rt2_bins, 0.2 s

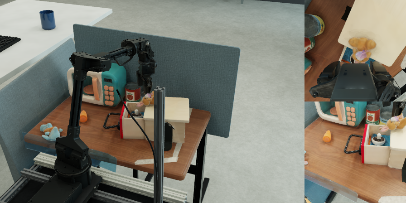R 372 -55 170, 1 0 -100, -73 -68 -1, 56. Camera -632 -507 763, 79 33 -51, 39 -92 0

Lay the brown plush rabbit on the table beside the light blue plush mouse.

0 129 125 125 129 128 129 0
